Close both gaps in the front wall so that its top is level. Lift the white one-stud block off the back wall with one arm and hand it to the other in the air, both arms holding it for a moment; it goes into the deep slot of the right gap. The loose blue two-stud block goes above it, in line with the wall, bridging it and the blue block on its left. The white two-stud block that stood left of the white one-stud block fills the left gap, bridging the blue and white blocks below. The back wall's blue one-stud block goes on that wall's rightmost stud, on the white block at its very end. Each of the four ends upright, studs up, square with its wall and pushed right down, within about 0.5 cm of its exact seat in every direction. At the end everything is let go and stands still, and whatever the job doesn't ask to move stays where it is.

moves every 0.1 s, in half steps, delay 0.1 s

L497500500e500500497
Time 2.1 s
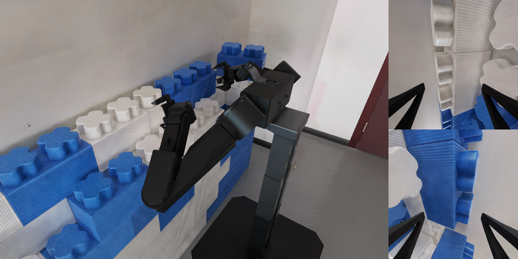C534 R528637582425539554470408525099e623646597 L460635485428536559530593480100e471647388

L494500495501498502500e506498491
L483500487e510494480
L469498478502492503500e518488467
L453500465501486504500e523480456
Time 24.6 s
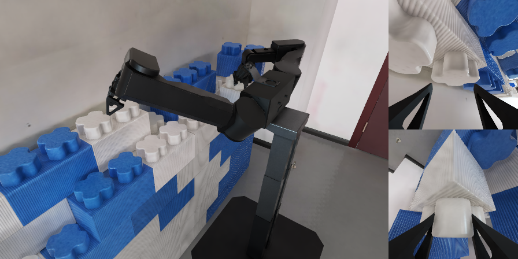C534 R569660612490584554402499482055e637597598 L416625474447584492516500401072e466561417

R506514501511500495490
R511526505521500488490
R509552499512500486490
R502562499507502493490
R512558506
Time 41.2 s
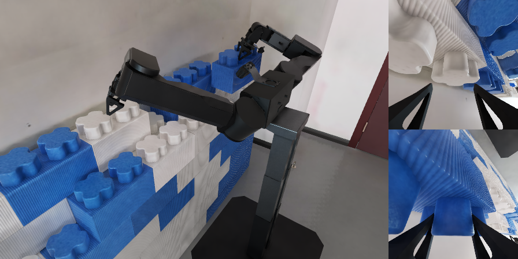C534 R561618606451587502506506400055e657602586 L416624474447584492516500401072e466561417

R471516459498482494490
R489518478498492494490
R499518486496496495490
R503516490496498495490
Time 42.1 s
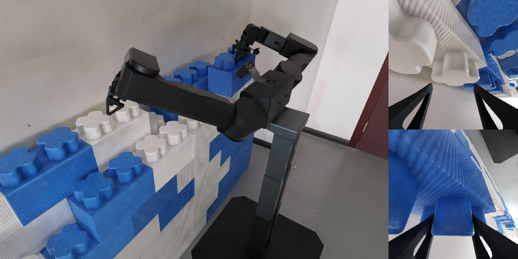C534 R556619600453588497516506402055e653599589 L416624474447584492516500401072e466561417

hold
hold
hold
hold
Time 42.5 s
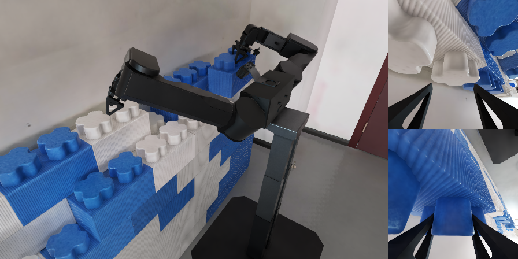C534 R556620600454589497517505402055e652599589 L416624474447584492516500401072e466561417

R499522498
R495546496503500500490
R498564494505502496490
R499564491505502496490
R504558495
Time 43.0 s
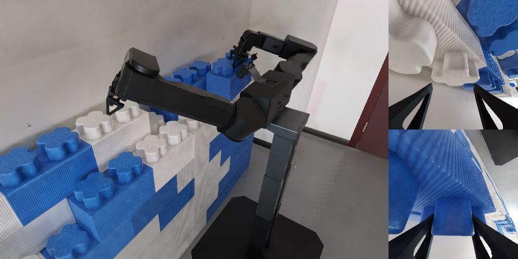C534 R553628599454589499518508402055e652599590 L416624474447584492516500401072e466561417

R506554495502502496490
R507546500
R507542500
R504530495
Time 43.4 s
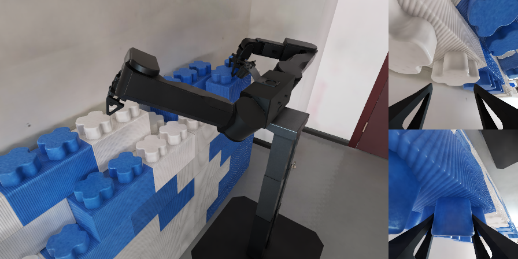C534 R552638597456590501518509402055e652599590 L416624474447584492516500401072e466561417

R498518487498502501490
R499514491496500505490
R504518499495500506490
R510522507492500503490
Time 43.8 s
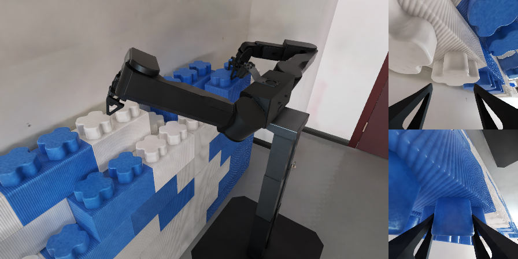C534 R551642596454589500517508402055e652600590 L416624474447584492516500401072e466561417

R514524509491502501490
R513520511492502503490
R511512509
R510512507496504501490
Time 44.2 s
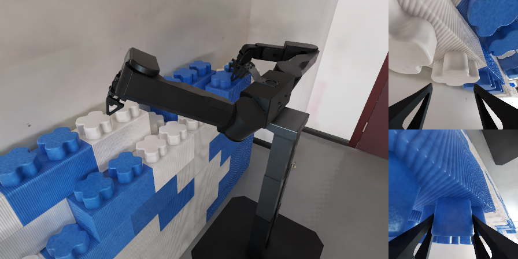C534 R553645597452588496518505402055e653600589 L416624474447584492516500401072e466561417

R510512510495502504490
R512514513494502505490
R512514513494504502490
R510508510
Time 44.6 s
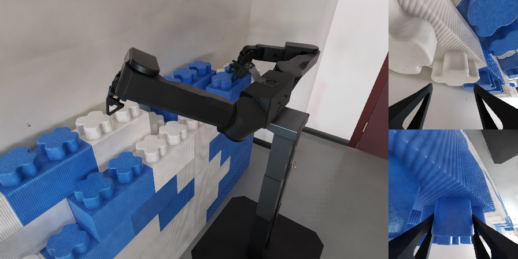C534 R553647598451587493518502402055e654601589 L416624474447584492516500401072e466561417

R507504507
R506502505
R506502505
R506502505
R506502505
R506500505
R504500505
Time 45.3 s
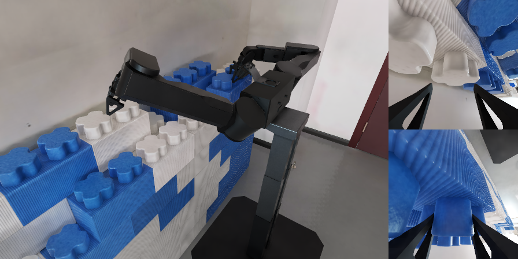C534 R554647598450587492518501402055e654601588 L416624474447584492516500401072e466561417

R501500504
R501500504
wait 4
R494518509501500504490
R490538517499500506490
R492552520497500502490
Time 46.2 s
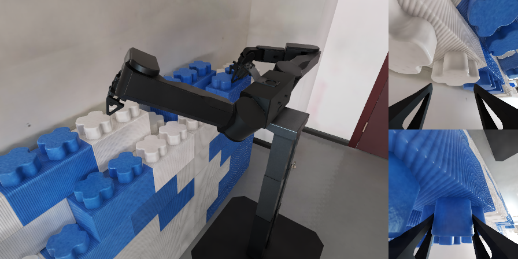C534 R553649599447585492517502402055e654601588 L416624474447584492516501401072e466561417

R486552522498498504490
R489556515
R489562508
R491564501
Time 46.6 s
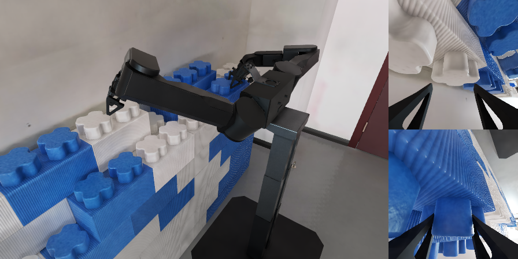C534 R553660603444582491516501401055e652601590 L416624474447584492516501401072e466561417

R494556502
R496540501
R496536498
R498538497
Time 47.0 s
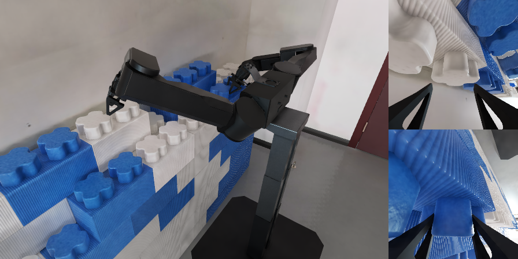C534 R552669604443582491516501401055e649600592 L416624474447584492516501401072e466561417

R496536498
R496526498
R497520500
R497520500
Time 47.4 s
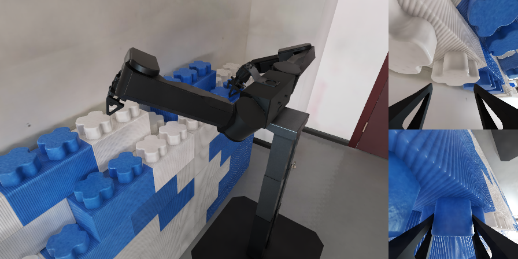C534 R552674604444582491516500401055e646600594 L416624474447584492516501401072e466561417

R496522498
R496524498
R496522498
R497518500
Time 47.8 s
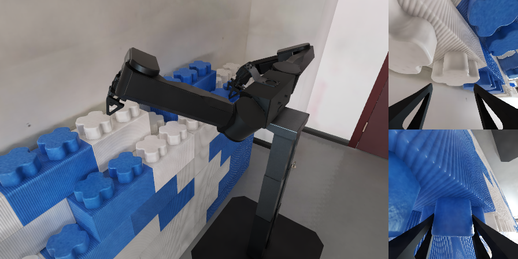C534 R552676604444582491517500401055e645600594 L416624474447584492516501401072e466561417

R497514500
R499512498
R499512498
R499512498
R499512498
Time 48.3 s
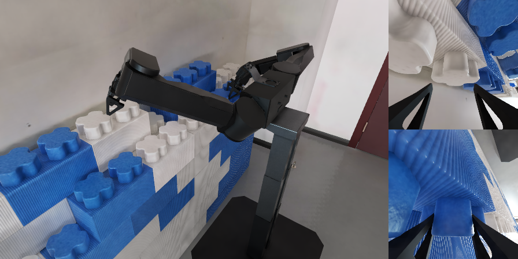C534 R552677604444582491517500401055e645600595 L416624474447584492516501401072e466561417

R500510500
R502508499
R502508499
R502506499
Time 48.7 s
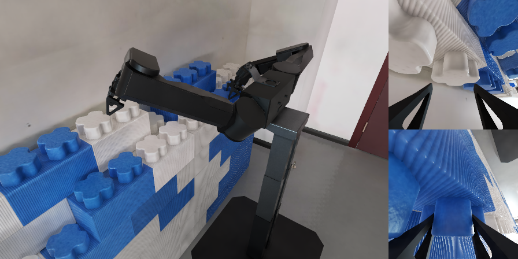C534 R551677604444583491517500402055e644600595 L416624474447584492516501401072e466561417

R502506499502500499514
R503506500502500499514
R502506499500498497511
R503504500
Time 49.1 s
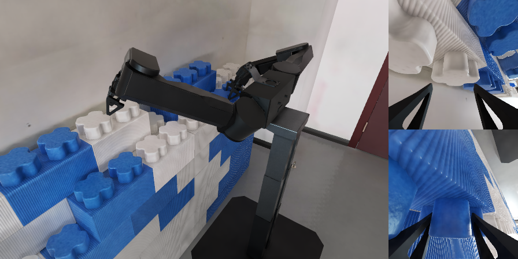C534 R551678604444582491518501402065e644600595 L416624474447584492516501401072e466561417

R502506503
R502504503
R502504503
R505486504 L489516495
R511466505 L480532490
R507438507 L478552479
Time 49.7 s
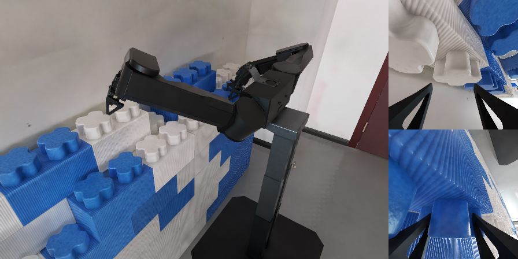C534 R552678603447584490519500402066e645600595 L415624475446584493515502401072e466561417

R506416508501504509500 L479568478e491508509
R498404501503502510500 L481570474496494495500e495504511
R493404490501500509500 L484550472494494499500
R487426485503498510500 L491526491
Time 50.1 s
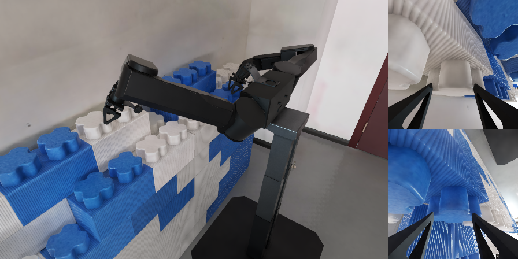C534 R555666605449585491516499401067e650600591 L411634472446584492515501401072e465562419

R482430478504496509500 L496534491
R482428471502498506500 L494542492e495504514
R478436476503496510500 L497538490498496494500e498500514
R487464482503494508500 L495518484493496497500
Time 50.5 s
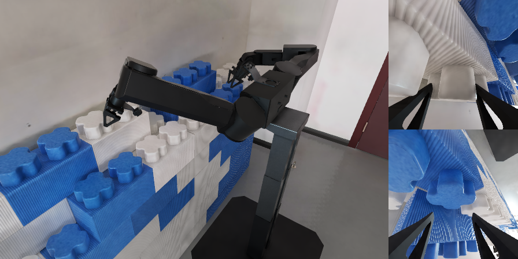C534 R553656603448585491516499401067e652601590 L410638473446584494515503401072e464563420

R495482489 L500508493
R493480490502496506500 L501508494
R493480490502498506500 L499510496499498498467
R493482490 L501510494499498498467
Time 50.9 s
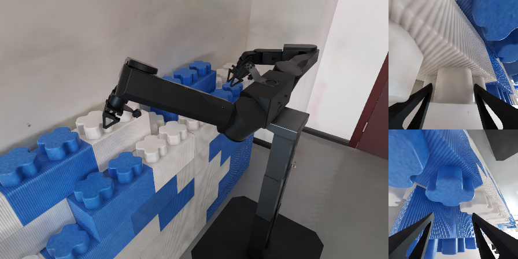C534 R553655602447584491516500401067e652601590 L410639472446584493516502401065e464563420

R497484492 L500506497499498498481
R499490496 L500506497499500498485
R500494500 L500506497500500500485
L500506497499500498485
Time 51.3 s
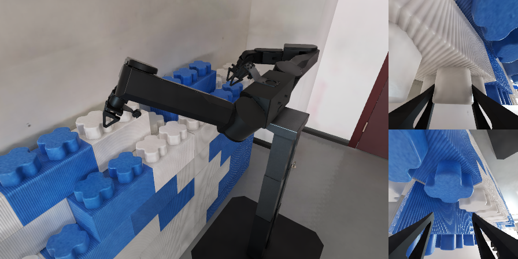C534 R552653601446583491517501402067e653601590 L410639472446584492516501401055e464563420

L500506497
L500506497
L500506497
L500506497
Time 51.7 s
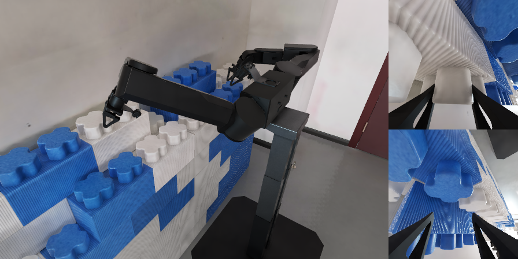C534 R552652601445583491517501402067e653601589 L410639472446584492516502401055e465562421

L500506497
L500480497
L500458497
L500438497
L494426502500500507490
L492424503503498510490e536450506
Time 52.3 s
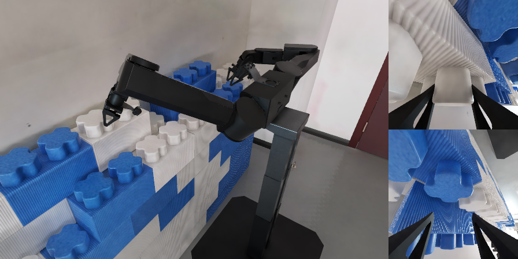C534 R552652601445583491517501402067e653601589 L411636471450586492516499401055e466560421

L491440504503498508490e531456509
L490446503503500508490
L490450503503500508490
L491452501503500508490
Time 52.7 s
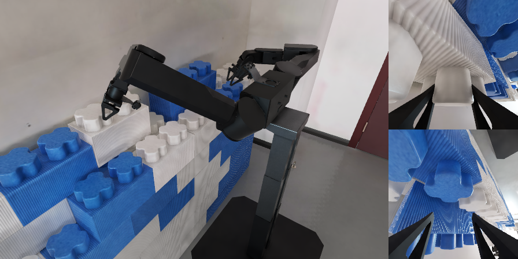C534 R552652601445583491517501402067e653601589 L411630471450586491516499401055e470554423

L491450504501500509490
L491450504503500508490e526468508
L490450507503500508490e527468510
L490448503503498510490
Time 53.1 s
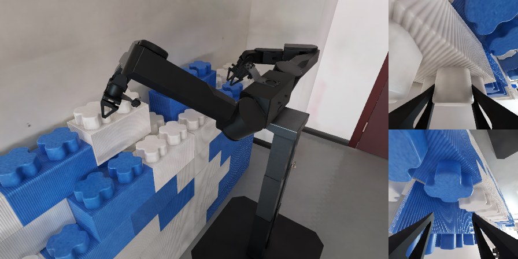C534 R552652601445583491517501402067e653601589 L411627471450586491515499401055e472551424

L489456505504498509490
L491464504505498506490
L491464504505498506490
L492466506503500508490
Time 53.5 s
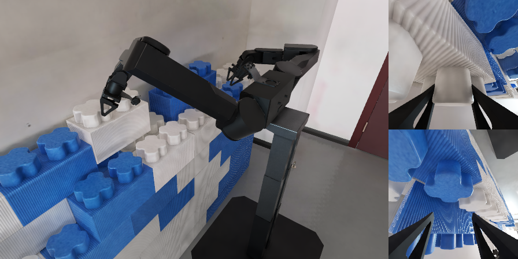C534 R552652601445583491517501402067e653601589 L411625471450586491516499401055e473550424

L494466505503500508490
L494466505503500508490
L494474505503500508490
L495486504
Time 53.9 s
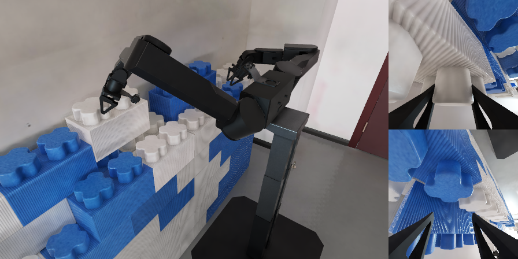C534 R552652601445583491517501402067e653601589 L410623471448585491516500401055e474549424

L498494501
L497494500
L498494501
L498496501
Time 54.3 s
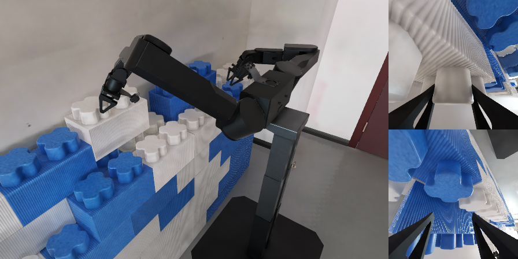C534 R552652601445583491517501402067e653601589 L410622471447585491516500401055e474549424

hold
hold
R494490492 L513498493
R487480485 L525498484
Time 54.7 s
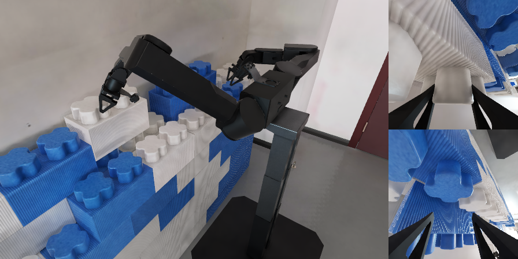C534 R552652601445583491517501401067e653601589 L410621471446584491517500401055e475549423

R471458467501496504500 L555502467
R459446453501496504500 L575514450503502493490
R447432440502494506500 L587520442502502489490e533490427
R437424430502490506500 L592520443500504490490e543484437
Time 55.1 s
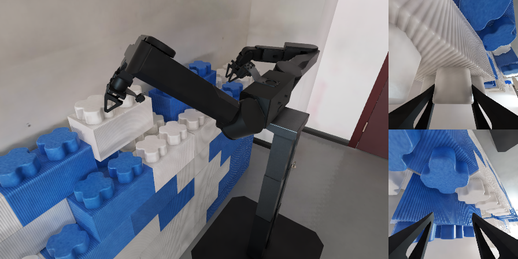C534 R548644596443582492512499401067e652600590 L418618465445583492518502402055e479547414

R431426429504490505500 L591516442496504495490
R424432432504490505500 L595522444499504491490
R415446433504490505500 L592526443500504490490
R407456439504492505500 L593522445501504492490e559484445
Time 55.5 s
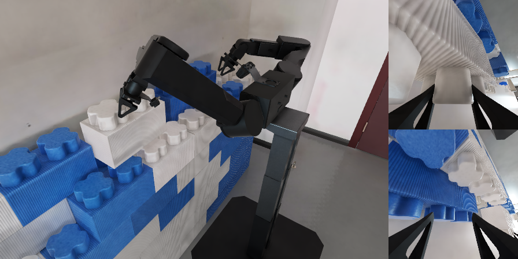C534 R534629584439579491514499401067e641594595 L434618454445583491518502402055e488545401

R400472444501492504500 L566520430500506493490e554502429
R395480450502492506500e380468532 L540518409495506494490
R392492460501494504505e376478526 L498528412501506492490
R387502466498496501505 L471532415503510490490e521562413
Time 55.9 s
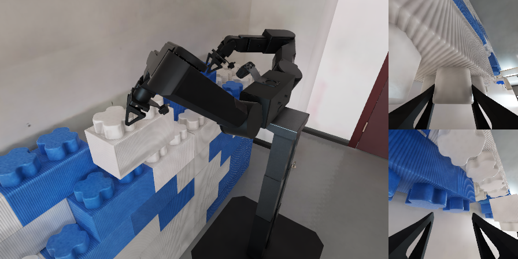C534 R515622574435575489517501401067e621586601 L440616439444582491516500401055e497547387

R386502472500498503500 L467536417505508486490e543520447
R385500470 L461524402497504492490
R398506475498500501500 L452522406499502491490
R406502476 L443516401500500493490
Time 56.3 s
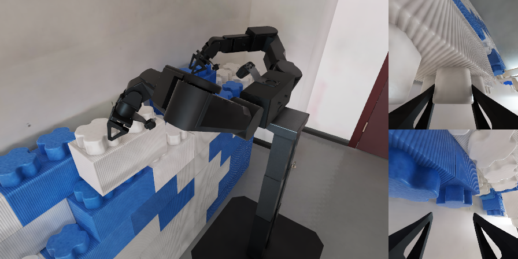C534 R494621568433573489518501402070e599582603 L430620422446584497508501400055e504554374

R432506485498500501500 L439510399
R449506488 L438504397500498497490
R473510493 L436506398500500497490
R484508495 L436506398502500499490
